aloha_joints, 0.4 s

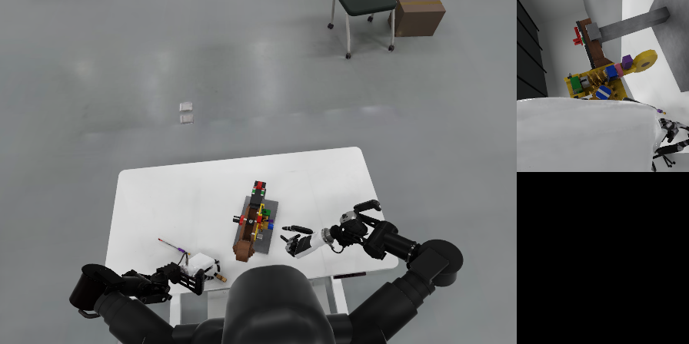R joints 84 -58 -11 106 93 -34 -31, 329 -96 220, 70 70 -16, -32 9 -94, 40, tips -59 129 185, -67 185 196, -55 135 143, -77 133 138, -98 136 136. L joints -64 50 38 -103 81 26 -1, 241 174 17, -36 -37 -86, 76 -65 -4, 26, tips 25 134 192, 31 178 202, 30 137 150, 52 135 148, 72 138 148. Camera 2 -7 1229, 50 -1 -87, -6 -100 -2
[-1.121, 0.874, 0.663, -1.795, 1.405, 0.459, -0.010, 0.30, 0.025, 0.134, 0.192, 0.031, 0.178, 0.202, 0.030, 0.137, 0.150, 0.052, 0.135, 0.148, 0.072, 0.138, 0.148, 1.458, -1.014, -0.185, 1.845, 1.630, -0.587, -0.543, 0.45, -0.059, 0.129, 0.185, -0.067, 0.185, 0.196, -0.055, 0.135, 0.143, -0.077, 0.133, 0.138, -0.098, 0.136, 0.136]

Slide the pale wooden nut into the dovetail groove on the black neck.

[-1.118, 0.875, 0.659, -1.788, 1.405, 0.454, -0.014, 0.00, 0.024, 0.138, 0.189, 0.029, 0.170, 0.200, 0.030, 0.137, 0.150, 0.052, 0.135, 0.148, 0.072, 0.138, 0.148, 1.458, -1.014, -0.185, 1.845, 1.630, -0.587, -0.543, 0.51, -0.059, 0.130, 0.185, -0.067, 0.185, 0.196, -0.055, 0.135, 0.143, -0.077, 0.133, 0.138, -0.098, 0.136, 0.136]
